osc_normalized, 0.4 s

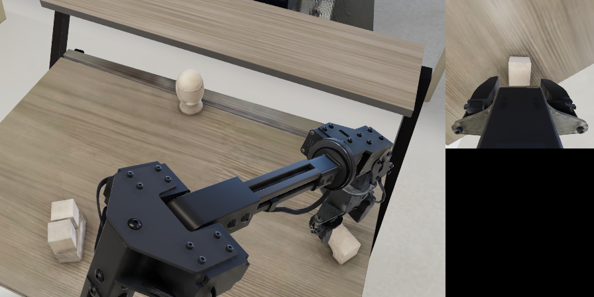R 354 -174 49, 1 -1 -100, 85 -52 1, 56. Camera 4 -165 590, 58 26 -77, 42 -91 0

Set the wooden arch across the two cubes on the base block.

[-0.005, -0.018, -0.081, -0.003, -0.005, -0.001, -1.00]
